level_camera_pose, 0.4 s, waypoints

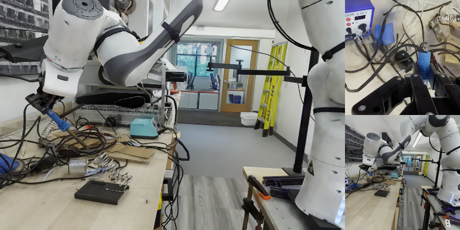R -345 134 642, -52 68 52, 43 -32 84, 17. Camera 371, 1 21 98, 100 -5 0
R414534411448568552543468584017

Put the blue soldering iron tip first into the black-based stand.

R415533411448568552543468584000
